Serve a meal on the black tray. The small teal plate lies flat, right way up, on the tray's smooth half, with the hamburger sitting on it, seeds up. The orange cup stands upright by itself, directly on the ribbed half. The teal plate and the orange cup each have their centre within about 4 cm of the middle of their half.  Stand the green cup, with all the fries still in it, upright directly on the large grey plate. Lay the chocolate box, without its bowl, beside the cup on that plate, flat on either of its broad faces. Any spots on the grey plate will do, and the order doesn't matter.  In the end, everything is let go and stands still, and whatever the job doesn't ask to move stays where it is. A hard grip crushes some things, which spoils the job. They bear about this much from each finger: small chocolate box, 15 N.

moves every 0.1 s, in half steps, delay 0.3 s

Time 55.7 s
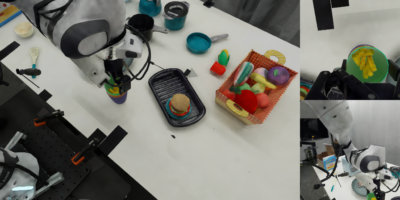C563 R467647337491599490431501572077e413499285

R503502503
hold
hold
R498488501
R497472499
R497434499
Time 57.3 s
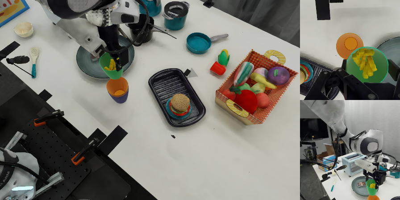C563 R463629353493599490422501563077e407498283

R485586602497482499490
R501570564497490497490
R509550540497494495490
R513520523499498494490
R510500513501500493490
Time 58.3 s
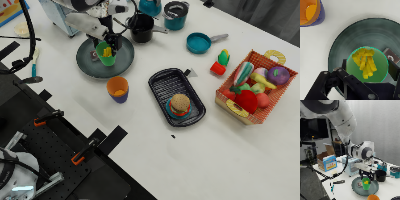C563 R454649378491599487412498548077e419508305

R499484498
R498488496
R498492492
R498496490
R497500488
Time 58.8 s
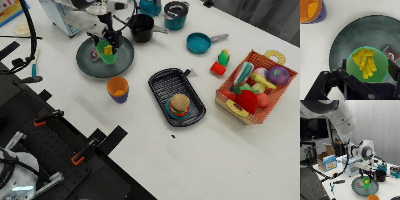C563 R455647379494599488412501548077e418507304

R497500488
R498500490
R499500494
hold
hold
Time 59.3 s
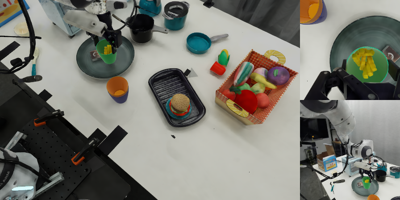C563 R455647378494599487412501548077e418507304

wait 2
R502514504
R505526506
R505540506
R506552508
R506552508
R507548510
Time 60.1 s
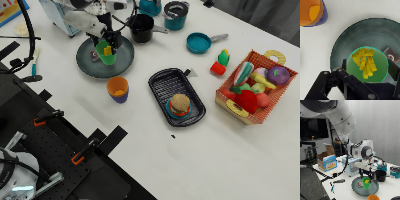C563 R455647377494599486412501548077e418507304

R508536512
R508526512
R509520514505502497490
R509516514505502497490
R509516514505502497514
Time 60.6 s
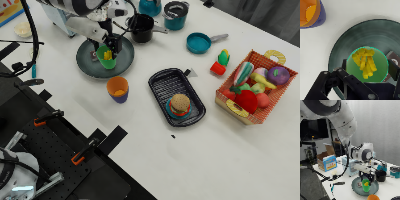C563 R454652376493599485412501547077e420509306

R508516512504502498512
R506516508504502498512
R505514506502502499506
R504508505
R503504503
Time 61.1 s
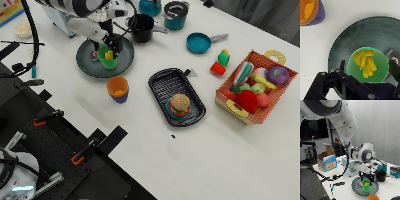C563 R455653377494599487412501548089e420509307

hold
R502498504
R500496504
R500498504
R499498503
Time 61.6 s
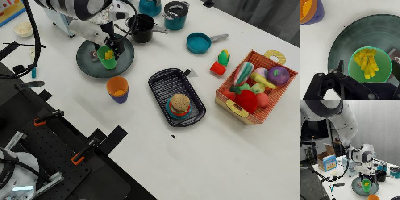C563 R455655378494599488413501548089e421510307

R498484501
R497468499
R503442483498504501500
R506416464498508501500
R520404414498520501500
R529404368499532503500
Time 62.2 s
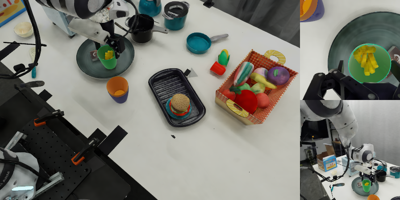C563 R456653379495599489413501549089e420508305

R533422328500540504500
R535440308500542504500
R522464323500534504500
R509480346503526505500
R495494392503514505500
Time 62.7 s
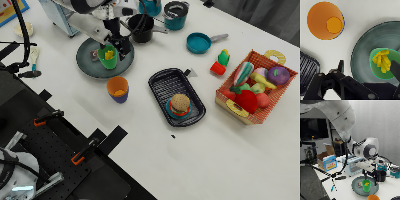C563 R466640361494599489423503564089e415502294

R489502428504506505500
R484502461506500504500
R485500481505498502500
R484498490505498502500
R486496493
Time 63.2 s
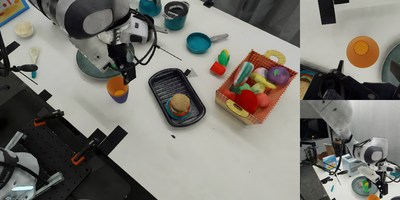C563 R470639340492599488431503573089e411498284

R486494493
R486494493
R488494492
R493496494
R496498495
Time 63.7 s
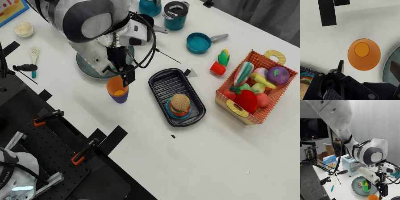C563 R469639340491599489431502572089e411498283

hold
hold
hold
R502502504
hold
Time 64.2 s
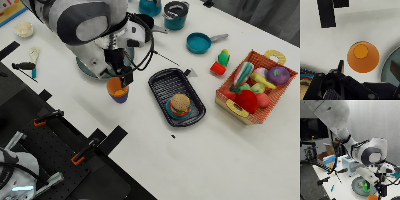C563 R468638339491599490431501572089e409497281

hold
hold
hold
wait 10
R500512500
R500526500
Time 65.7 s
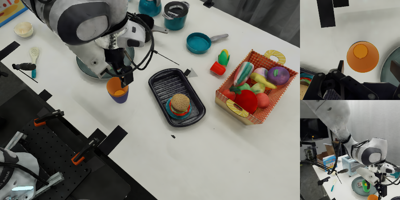C563 R468639339491599490430501572089e410497282

R500544500
R500560500
R499556498
R498546496
R499526498
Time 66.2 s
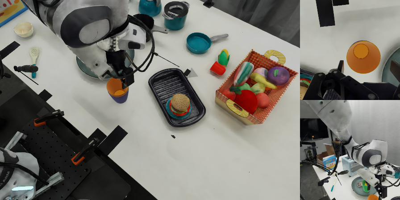C563 R469643339491599490431501572089e412498284

R499510498
hold
hold
hold
hold
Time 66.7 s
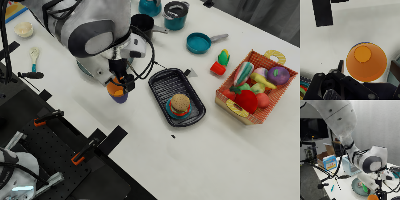C563 R469649339490599490431501572089e416500288

R497510499
R497524497
R496524495500500500460
R493522494498500501460
R493514494498500501460
R494508496500500500460
R494508496500500500460
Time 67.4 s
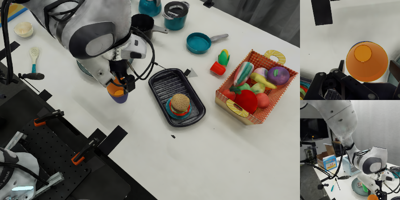C563 R469651339491599490431501572078e417501289

R494508496500500500460
R494508496
R494508496
R494508496
R494508496
R494496496
R494482496
R493446494
R493410494
R495388494
R494380492
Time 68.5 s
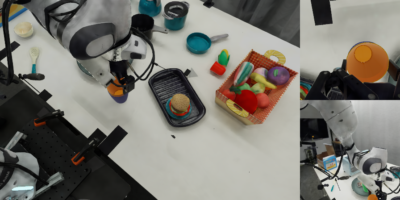C563 R469651340491599490431501572077e416500289

R525400497498502501490
R554424502496506502490
R600460511496512502490
R637488521495514504490
R661516529494516505490
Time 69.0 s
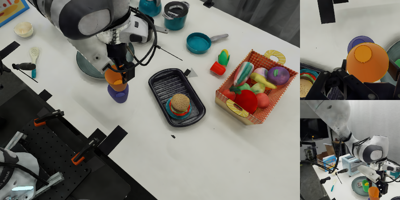C563 R473633342492599492432500573077e411498283

R671538538493516508490
R662562542493514508490
R652580543494512507490
R618590536494508507490
R588590528494506507490
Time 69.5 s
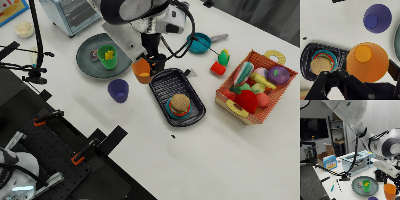C563 R500632346492599494440500580077e422503290

R555572519494502505490
R533550514
R519524509
R511506506
R506496504
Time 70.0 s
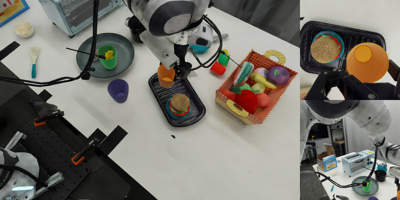C563 R515646350490599493444500583077e438515301

R503492501
R502494499
R499496498
R497498497
R497498497
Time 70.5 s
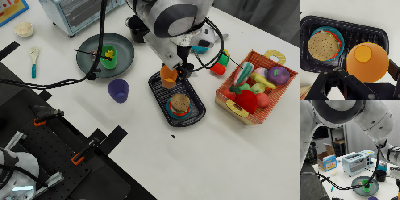C563 R517649352490599492444501583077e440518303

hold
hold
hold
hold
hold
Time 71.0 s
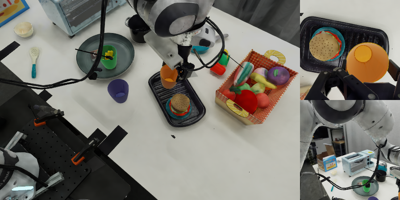C563 R517648351489599491444501583077e440518303

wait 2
R503514501
R506528504
R508540503
R508548503
R508542503
R507534501
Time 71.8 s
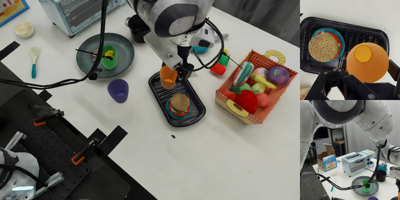C563 R516650351488599491444501583077e441519303

R508520503
R509508505505500496490
R506508504
R506508504
R506508504505500496514
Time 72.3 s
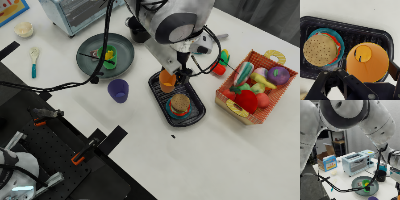C563 R516655351487599490444501583077e442521305

R506508504505500496511
R504508500503500497511
R499508498502500499506
R497502497
R497498497
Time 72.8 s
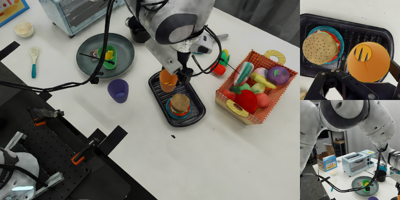C563 R517656351488599491444501583086e443522305

R497494499
R496494500
R496494500
R496494500
R497494499
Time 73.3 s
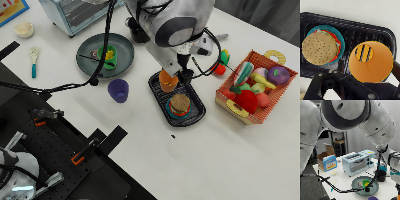C563 R518657351489599492444501583088e443522305

R497482499
R497468499
R495432498
R492402497
R472366502496498502500
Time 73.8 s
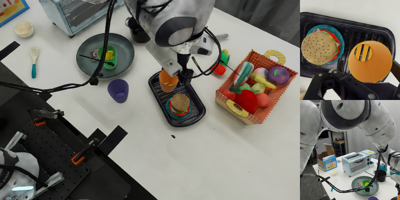C563 R518656352489599492444500583088e442521304

R455342507496494502500
R424340522496490502500
R401348530494486501500
R379370538491482500500
R370388542490482498500
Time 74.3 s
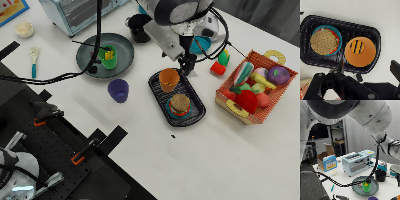C563 R515634355489599495442498581088e434513299

R369406540490482498500
R374416538490484498500
R395430526490488498500
R414440520489490496500
R443458506489494496500
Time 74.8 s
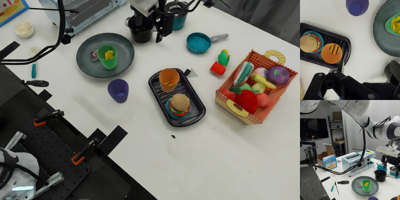C563 R491611368489599494431496572088e420503293

R464472499489498496500
R485486491492500497500
R496494486492502497500
R501498484490504498500
R504498485490504498500
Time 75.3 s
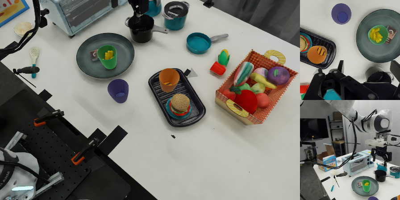C563 R479603373490599493426497567088e413500289

R505498487492504497500
R505498487492504497500
R504498489492504497500
R504496494495502498500
R502496499
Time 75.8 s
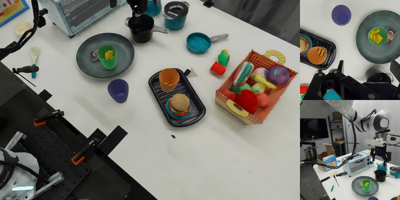C563 R479603372490599492426498568088e413500289

R503496503
R503496503
R503498503
hold
hold
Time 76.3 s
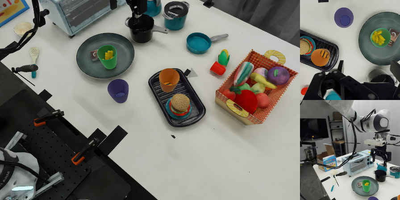C563 R479603371491599490427501569088e413500289

hold
hold
hold
hold
hold
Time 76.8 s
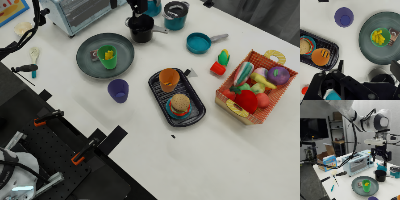C563 R479602371491599490427501569088e413500289

hold
hold
hold
hold
hold
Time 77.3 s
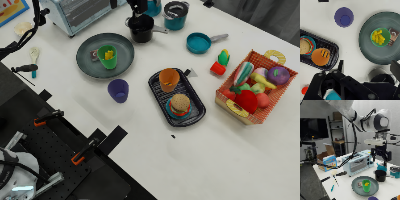C563 R479603371491599490427501569088e413500289

hold
hold
hold
hold
hold
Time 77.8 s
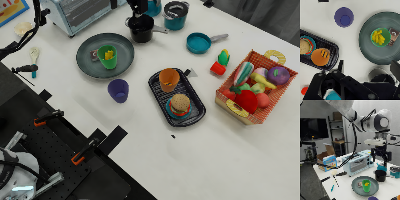C563 R479603371491599489427501569088e413500289

done
